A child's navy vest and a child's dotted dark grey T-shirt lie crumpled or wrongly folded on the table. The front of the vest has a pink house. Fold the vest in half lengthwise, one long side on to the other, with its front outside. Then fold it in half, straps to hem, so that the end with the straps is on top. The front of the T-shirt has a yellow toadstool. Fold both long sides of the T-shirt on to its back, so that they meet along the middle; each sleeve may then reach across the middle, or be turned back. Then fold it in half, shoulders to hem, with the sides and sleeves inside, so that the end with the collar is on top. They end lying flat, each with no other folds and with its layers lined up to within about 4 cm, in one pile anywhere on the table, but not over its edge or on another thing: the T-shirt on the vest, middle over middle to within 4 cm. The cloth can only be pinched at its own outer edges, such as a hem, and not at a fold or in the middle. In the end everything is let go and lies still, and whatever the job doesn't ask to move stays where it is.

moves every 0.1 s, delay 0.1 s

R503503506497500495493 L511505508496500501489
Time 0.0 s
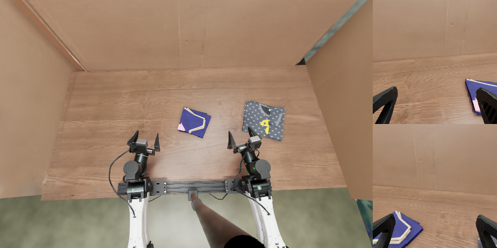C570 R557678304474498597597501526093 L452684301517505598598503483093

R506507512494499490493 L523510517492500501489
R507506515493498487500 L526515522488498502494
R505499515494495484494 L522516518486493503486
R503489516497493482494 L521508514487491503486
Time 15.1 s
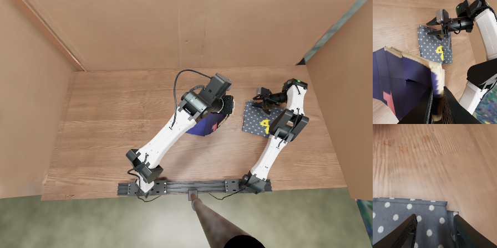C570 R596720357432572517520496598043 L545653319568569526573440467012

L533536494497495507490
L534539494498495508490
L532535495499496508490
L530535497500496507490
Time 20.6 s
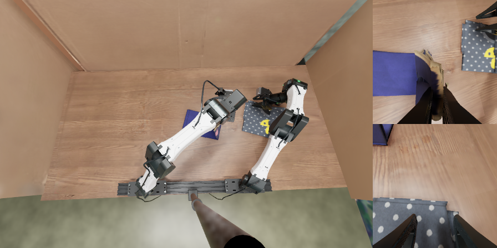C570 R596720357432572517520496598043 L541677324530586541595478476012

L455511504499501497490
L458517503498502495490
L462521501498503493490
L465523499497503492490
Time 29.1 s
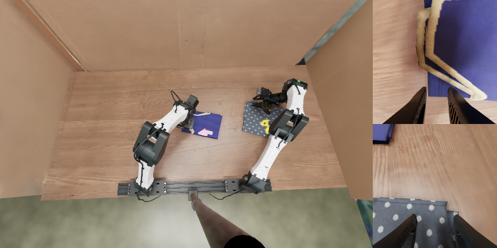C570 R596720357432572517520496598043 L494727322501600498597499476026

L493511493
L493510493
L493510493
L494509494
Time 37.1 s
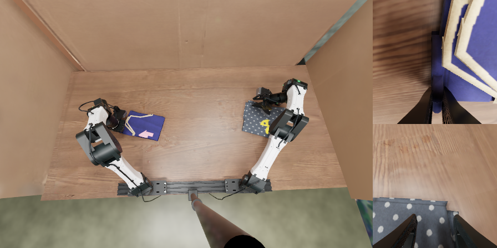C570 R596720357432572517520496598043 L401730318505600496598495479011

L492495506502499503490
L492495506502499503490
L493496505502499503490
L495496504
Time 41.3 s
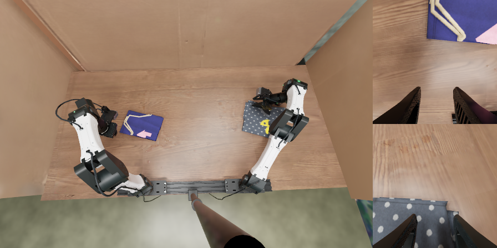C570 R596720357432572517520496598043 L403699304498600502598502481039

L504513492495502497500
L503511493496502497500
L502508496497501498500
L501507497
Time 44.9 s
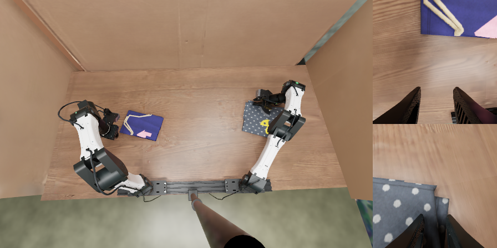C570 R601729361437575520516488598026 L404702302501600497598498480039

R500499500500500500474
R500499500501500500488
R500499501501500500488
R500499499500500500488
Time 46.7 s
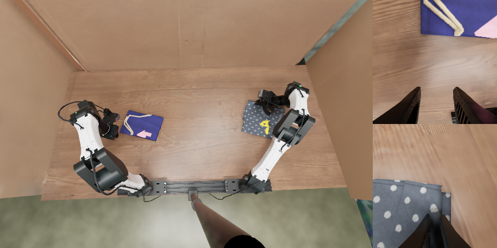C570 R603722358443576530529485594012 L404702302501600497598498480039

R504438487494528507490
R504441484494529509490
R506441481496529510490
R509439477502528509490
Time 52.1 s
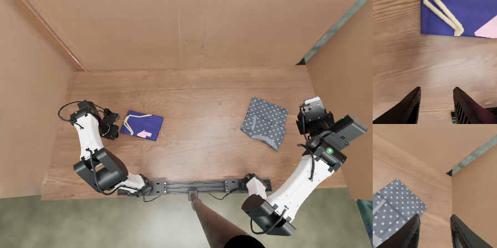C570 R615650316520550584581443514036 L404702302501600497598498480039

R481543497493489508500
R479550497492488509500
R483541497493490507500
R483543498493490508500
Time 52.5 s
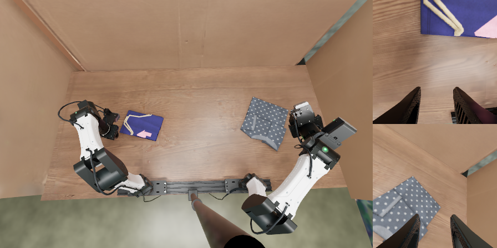C570 R610660315509556583583450525036 L404702302501600497598498480039

R482547498492489509500
R479555498491488511500
R482545498492490509500
R480544497493490508500
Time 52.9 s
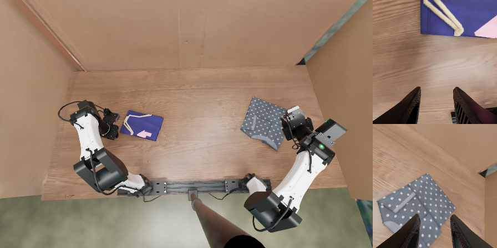C570 R607671315497562579583458536036 L404702302501600497598498480039

R479545497493489509500
R476553497491487510500
R479543498493489509500
R476541497494488508500
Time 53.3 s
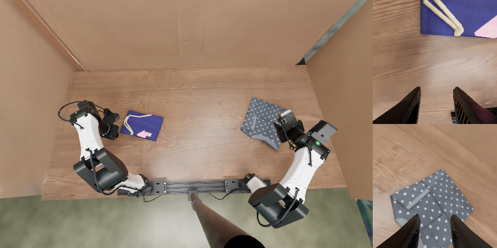C570 R603683314486567573583468545036 L404702302501600497598498480039

R475543497494487509500
R472550497492486510500
R476541497494488508500
R476539497495488508500
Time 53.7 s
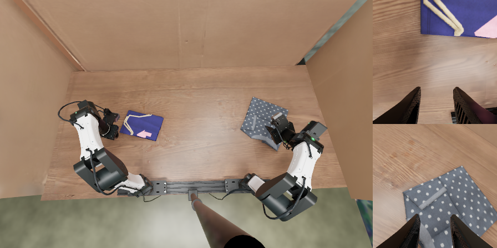C570 R599695314473571566580478556036 L404702302501600497598498480039

R475541497495488508500
R472547495493487510500
R474539494494489509500
R477533494495490508500
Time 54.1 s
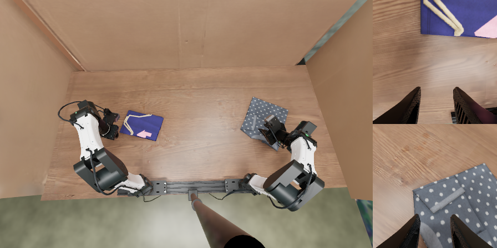C570 R595706314462572558575487564036 L404702302501600497598498480039

R478529494496491507500
R479528494496491507500
R479525493496492506500
R481521494497493506500
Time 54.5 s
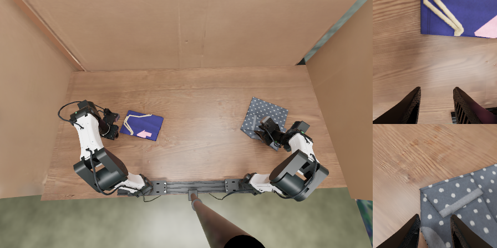C570 R592713314455572552571494570036 L404702302501600497598498480039

R482518494498494505500
R483517493498495505500
R483516493497495505500
R482516492497495505500
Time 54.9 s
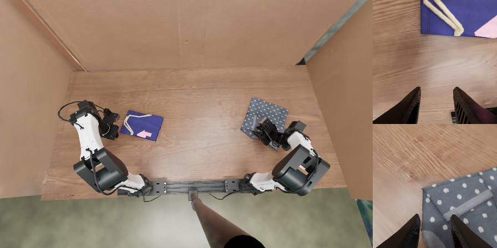C570 R591717314452572549568496573036 L404702302501600497598498480039

R482516493497495505500
R484513493498496505500
R485510493498497505500
R486508493498497504500
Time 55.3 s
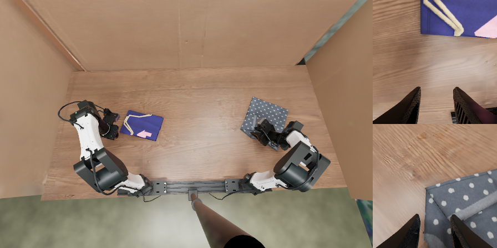C570 R589720313449572547567499575036 L404702302501600497598498480039

R487506493499497504500
R487506494499498503500
R487506494499498503500
R489506494498498503500
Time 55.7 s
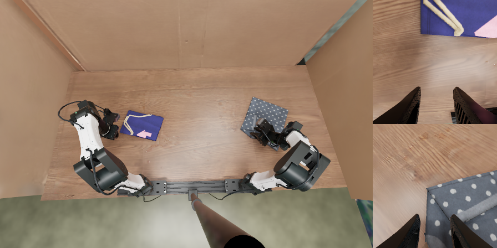C570 R588721313448572546566499575036 L404702302501600497598498480039

R493503496
R496502498
R497501498
R498501498
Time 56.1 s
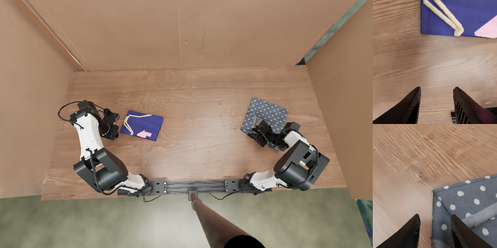C570 R586721312446571545565501576036 L404702302501600497598498480039

hold
hold
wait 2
R500508501500501500490
R500514502500502500490
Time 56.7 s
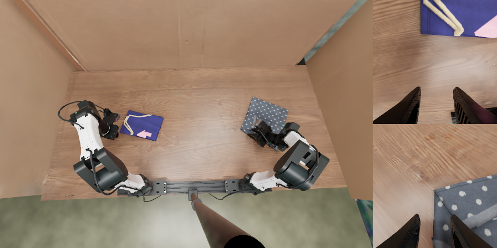C570 R586722312446571545565501576034 L404702302501600497598498480039

R499517501499503501494
R498515501499504501500
R499511501499504501500
R499508501498503502500
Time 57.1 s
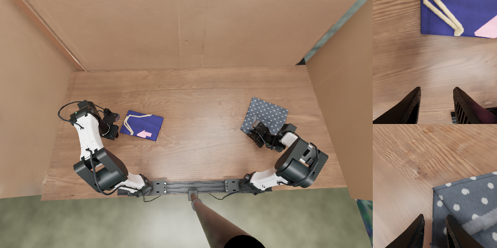C570 R585727312447571547565499576026 L404702302501600497598498480039

R500508500498503502500
R501509501
R501509501
R501508500
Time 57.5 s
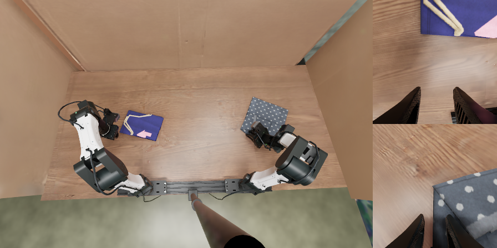C570 R585730312447571547566500575026 L404702302501600497598498480039

R501505501
R501503500
R501503500
R501503499
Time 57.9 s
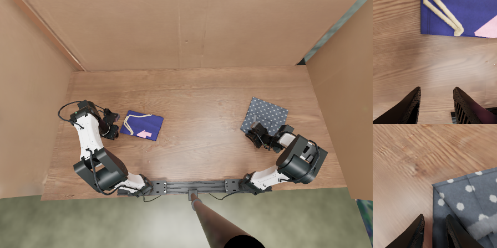C570 R585730313446570547566500575026 L404702302501600497598498480039

R501503499
R502503499
R502503499
R501503499
R501503499
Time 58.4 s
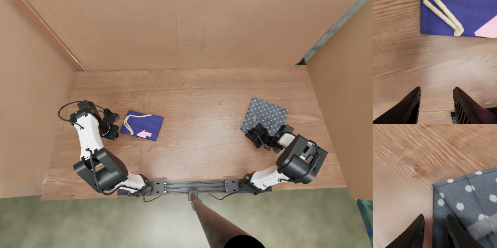C570 R585730313446570548567501574026 L404702302501600497598498480039

R501502499
R501502498
R501502498
R501502498
R501502499499500499474
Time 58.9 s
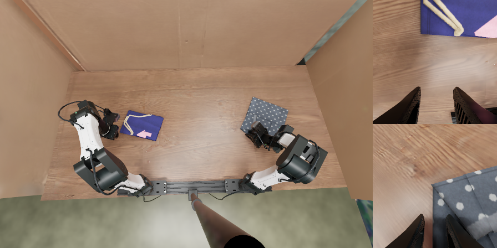C570 R585730313447570548568501574026 L404702302501600497598498480039

R501502499499500499474
R501502499499500499488
R501501499499500499488
R500501499499500499488
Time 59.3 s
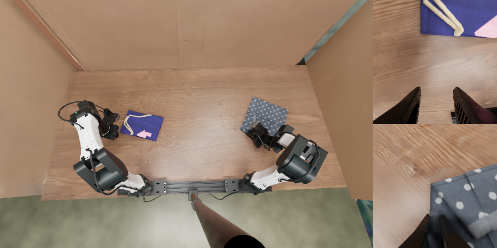C570 R585731313447570547568501574012 L404702302501600497598498480039

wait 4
R503482501502502502490
R507463501504504504490
R512445506508507504490
R519431517515508503490
R522423523519509503490
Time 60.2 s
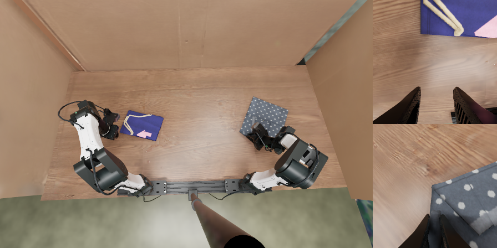C570 R584725309445571544570509571012 L404702302501600497598498480039

R519420523520509505490
R519419521519510506490
R519418521519510506490
R521418520518511505490
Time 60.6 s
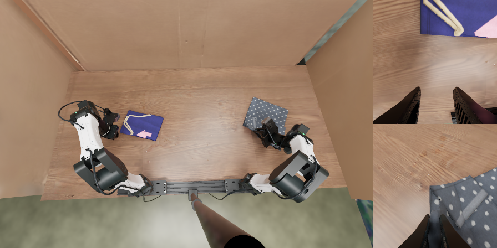C570 R589708311448566554576507565012 L404702302501600497598498480039

R521418518518512504490
R522417516518513504490
R521416514517513505490
R520415513517513505490
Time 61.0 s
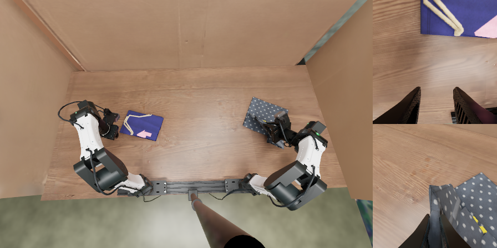C570 R595691315454561565584504555012 L404702302501600497598498480039

R518415512517512505490
R511433508515508504490
R504450505512504503490
R499464503510501502490
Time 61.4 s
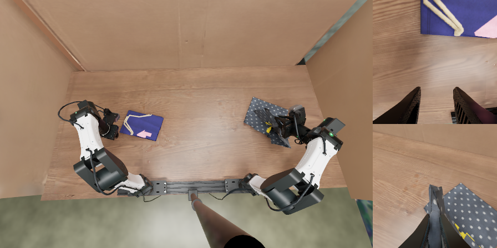C570 R601676318461555574590504544012 L404702302501600497598498480039

R500467503511500501490
R500467503511499500490
R500467503512499499490
R498471502510499499490
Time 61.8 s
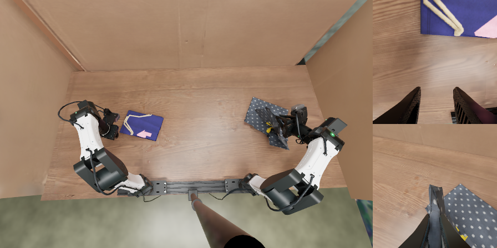C570 R601673318462554575590505542012 L404702302501600497598498480039

R497479501508498500490
R498489502505499501490
R499497501
hold
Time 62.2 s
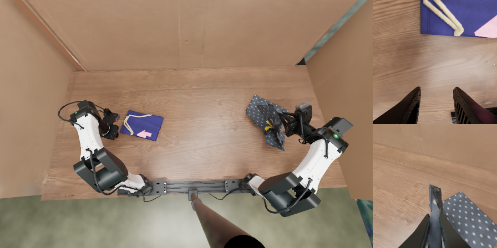C570 R601667318462548579590501543012 L404702302501600497598498480039

hold
R501502500
R501502500
R500502500
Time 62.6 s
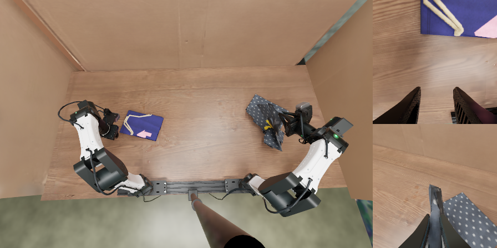C570 R601667318461547579590501544012 L404702302501600497598498480039

R500502500
R500503499
R500503499
R500503499
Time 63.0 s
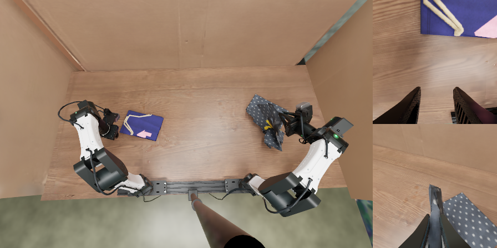C570 R601667319461547579590501544012 L404702302501600497598498480039

R500503499
R500503499
R500503499
R500503499
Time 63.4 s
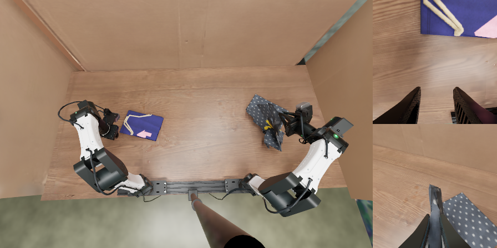C570 R601667319461547579590501544012 L404702302501600497598498480039

R500502499
R500502499
R500502499
R506485500502504497490
R512468502504509494490
R517452503506512492490
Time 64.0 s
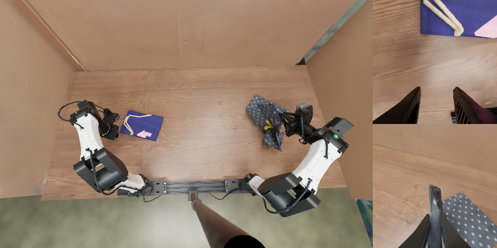C570 R601666318463547580591500542012 L404702302501600497598498480039

R520441504507514491490
R522438505508515491490
R523440505508516492490
R523441504507517492490
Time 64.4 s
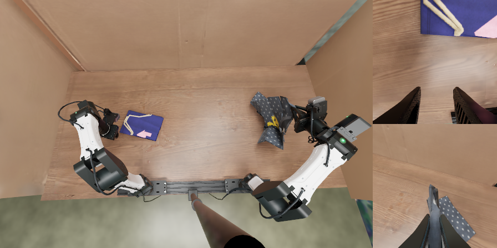C570 R607651320479544587595487530012 L404702302501600497598498480039

R522440503506517492490
R521439503506516492490
R520437503505515491490
R519439503505514491490
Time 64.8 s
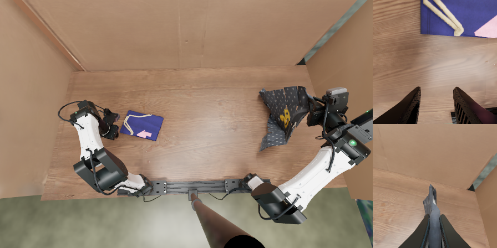C570 R613634321497539592596476513012 L404702302501600497598498480039

R520443504503513491490
R519448506502513490490
R518447507503513487490
R517446506503514485490
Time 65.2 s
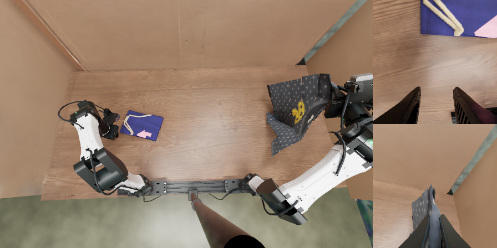C570 R619615321513534593594465500012 L404702302501600497598498480039

R518445505503515484490
R514462505502512488490
R511481504501508493490
R507495503500505497490
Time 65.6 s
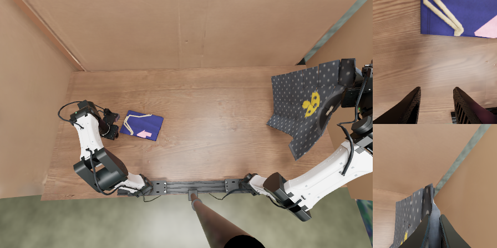C570 R623601322528528592587452488012 L404702302501600497598498480039

R505497504500503498490
R503496505
R501496505
R501495504
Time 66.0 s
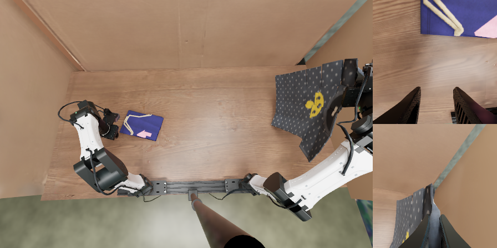C570 R624601322531528591586451486012 L404702302501600497598498480039

R500496502
R499496501
R499497500
R500498500
